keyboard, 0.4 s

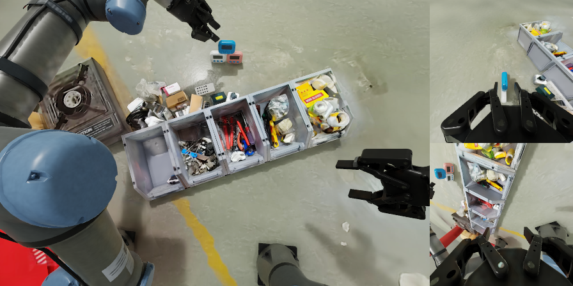R 271 369 -31, -57 82 4, 52 40 -75, 81. L -14 498 456, 70 71 -4, -5 0 -100, 43. Camera 653, -4 99 14, 100 4 0

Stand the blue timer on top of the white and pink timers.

L> a49 r27 w4 x1
